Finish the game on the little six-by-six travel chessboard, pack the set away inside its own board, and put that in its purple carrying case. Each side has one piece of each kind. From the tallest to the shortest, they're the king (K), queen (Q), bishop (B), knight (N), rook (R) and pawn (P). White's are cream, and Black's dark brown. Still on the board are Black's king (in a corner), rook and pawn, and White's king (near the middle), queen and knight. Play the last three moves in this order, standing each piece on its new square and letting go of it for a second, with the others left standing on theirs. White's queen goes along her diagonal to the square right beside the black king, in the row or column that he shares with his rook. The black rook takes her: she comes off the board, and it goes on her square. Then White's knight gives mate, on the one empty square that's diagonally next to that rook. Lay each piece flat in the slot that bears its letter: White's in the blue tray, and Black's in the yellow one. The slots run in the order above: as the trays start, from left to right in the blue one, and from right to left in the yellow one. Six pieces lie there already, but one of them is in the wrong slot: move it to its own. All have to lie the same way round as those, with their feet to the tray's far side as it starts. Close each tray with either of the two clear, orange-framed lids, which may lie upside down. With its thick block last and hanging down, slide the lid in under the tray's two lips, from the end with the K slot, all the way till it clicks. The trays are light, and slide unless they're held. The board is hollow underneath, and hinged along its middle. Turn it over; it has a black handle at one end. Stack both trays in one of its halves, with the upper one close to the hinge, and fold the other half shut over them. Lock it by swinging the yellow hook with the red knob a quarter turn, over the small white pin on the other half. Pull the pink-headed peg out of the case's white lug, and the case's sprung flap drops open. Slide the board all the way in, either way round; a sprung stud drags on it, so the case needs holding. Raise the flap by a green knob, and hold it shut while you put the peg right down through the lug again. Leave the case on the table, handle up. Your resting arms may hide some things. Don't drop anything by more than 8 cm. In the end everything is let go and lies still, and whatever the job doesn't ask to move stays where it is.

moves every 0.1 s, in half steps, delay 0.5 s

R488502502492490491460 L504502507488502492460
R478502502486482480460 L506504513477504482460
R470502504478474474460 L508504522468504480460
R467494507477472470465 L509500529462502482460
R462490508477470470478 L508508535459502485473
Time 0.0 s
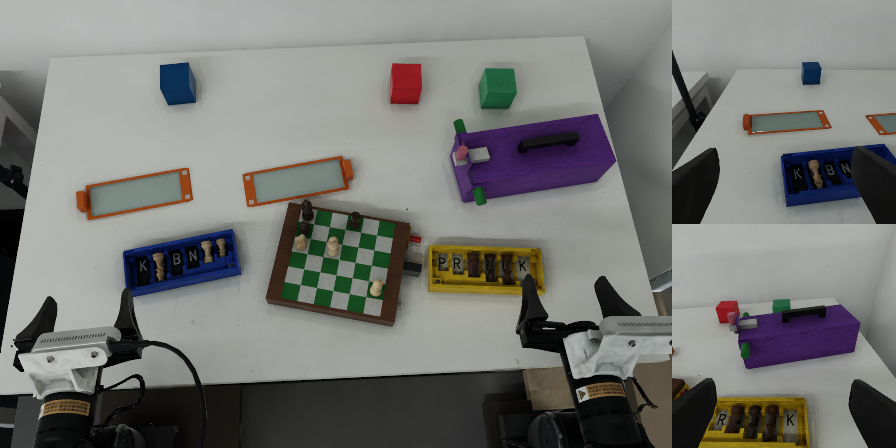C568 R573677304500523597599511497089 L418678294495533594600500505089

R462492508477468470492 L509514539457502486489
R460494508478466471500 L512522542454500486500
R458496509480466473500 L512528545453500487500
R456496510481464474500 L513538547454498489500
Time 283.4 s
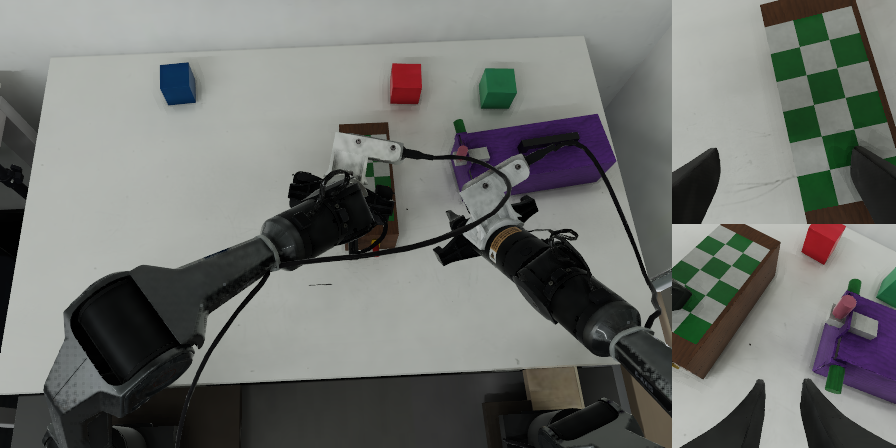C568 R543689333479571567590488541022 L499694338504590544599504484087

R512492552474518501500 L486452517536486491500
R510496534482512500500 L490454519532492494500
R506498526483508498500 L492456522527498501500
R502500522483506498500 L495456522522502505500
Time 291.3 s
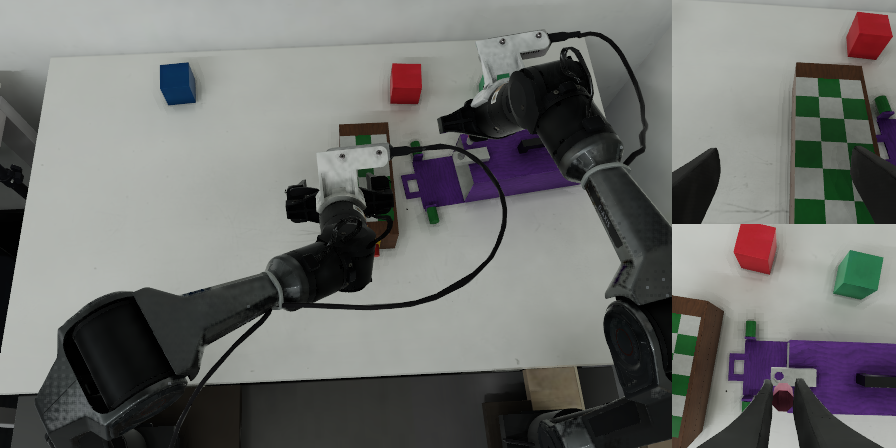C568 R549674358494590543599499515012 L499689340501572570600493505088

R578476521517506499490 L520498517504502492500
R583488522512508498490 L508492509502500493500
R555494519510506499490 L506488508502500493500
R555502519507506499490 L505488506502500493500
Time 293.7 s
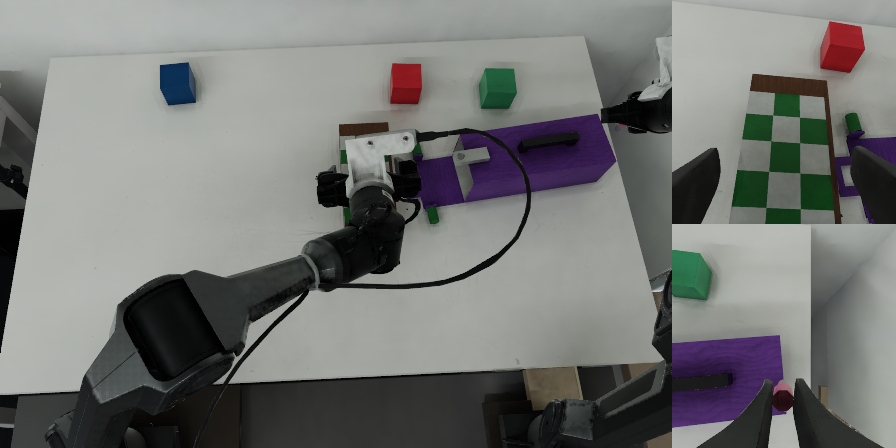C568 R607681364504586550600494502012 L508692347505569572599487505088

R510536512500500503490
R506534511500500503490
R505532512501500504490
R503526510499500506490
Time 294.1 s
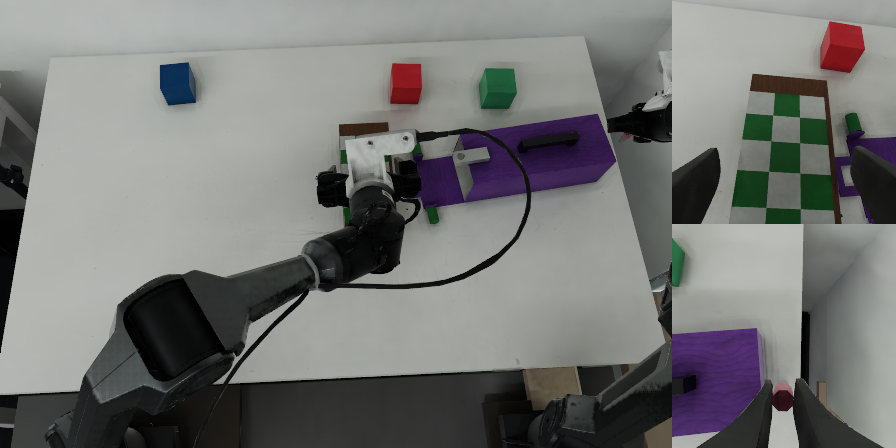C568 R613691365503589546600496503012 L508692347505569572599487505088

R502522509
R501518507
R499514506501500504490
R501516507
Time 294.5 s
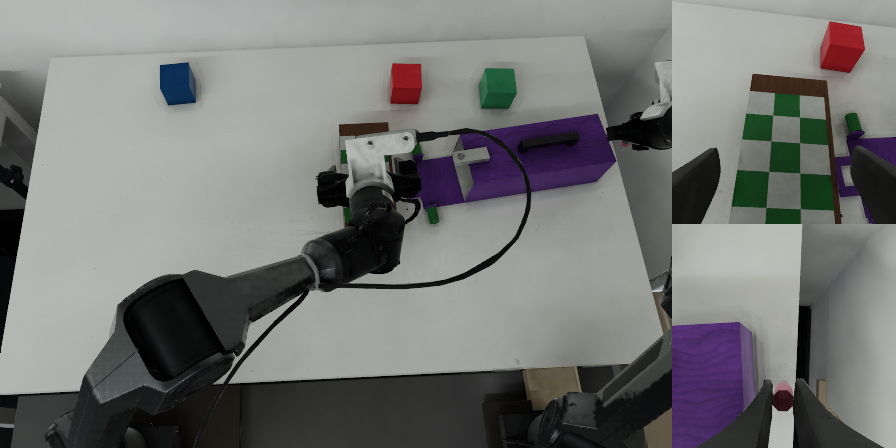C568 R615697366502590544600496504012 L508692347505569572599487505088

R499516506500500503490
R498510507
R498504507
R498498507
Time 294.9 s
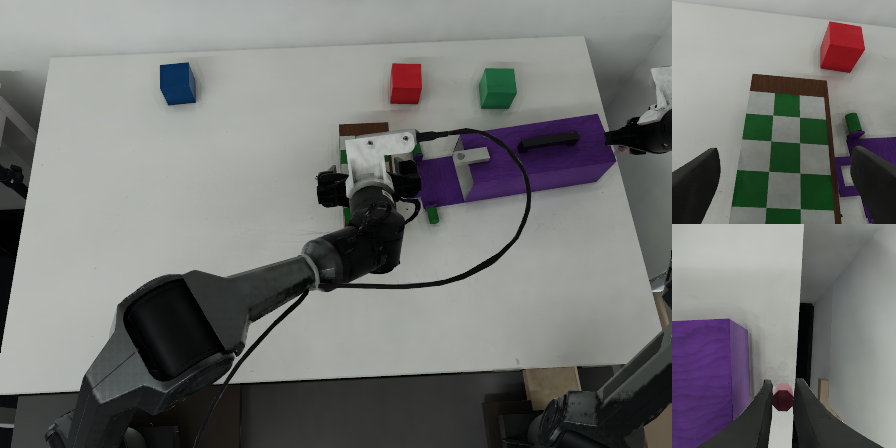C568 R616701366500590543600497505012 L508692347505569572599487505088

R498498507
R498498507
R498498507
R497498505
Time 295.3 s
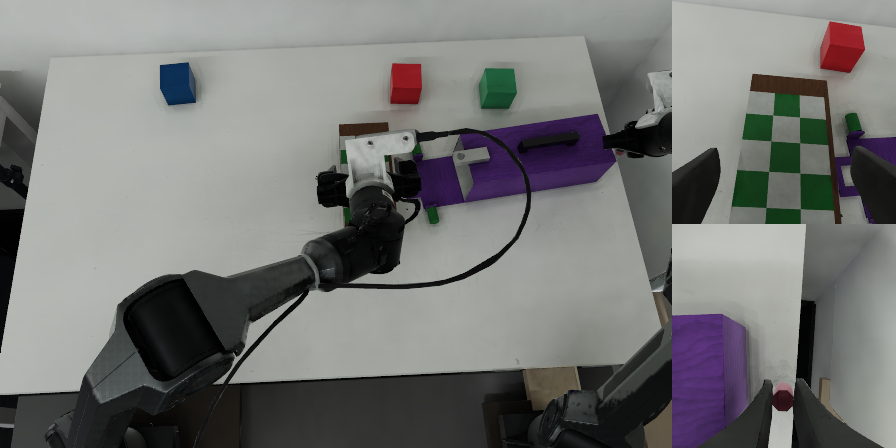C568 R616704366499591542600498506012 L508692347505569572599487505088

R497498505
R497498503
hold
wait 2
R496500498 L505518496494506505500
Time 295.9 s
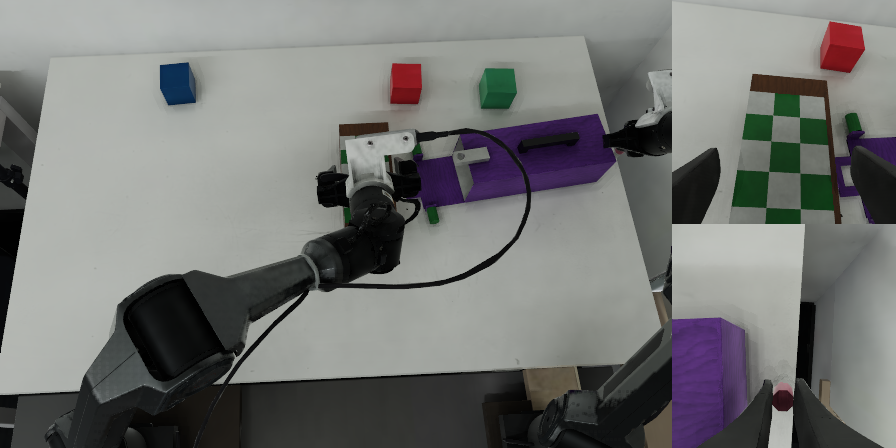C568 R616704366499591542600498506012 L508692347505569572599487505088

R492502496500502503490 L506532492491510508500
R489502496 L509540492488512510500
R488504495 L508544494489508509500
R488502495 L506544495491504508500
R488500495 L506536498494502505500
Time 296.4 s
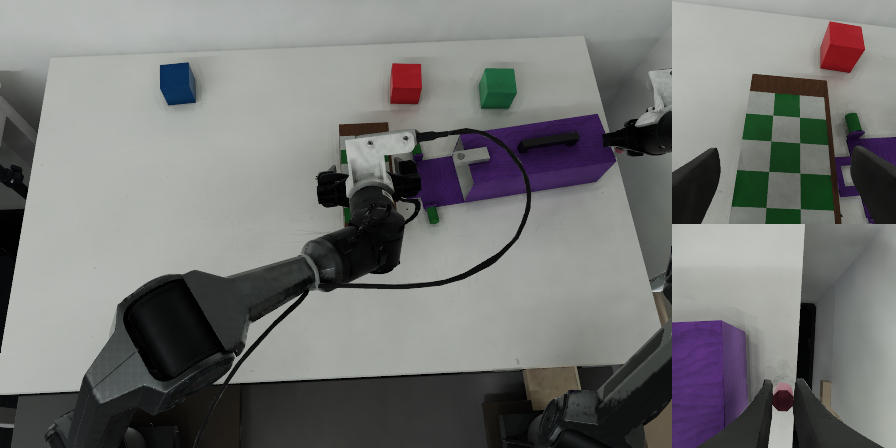C568 R616704366499590543600498505012 L508692347505569572599488505088

R491498495 L507530499
R491496495 L507530499495502504500
R491496495 L507534499495502504500
R491496495 L506538498494502505500
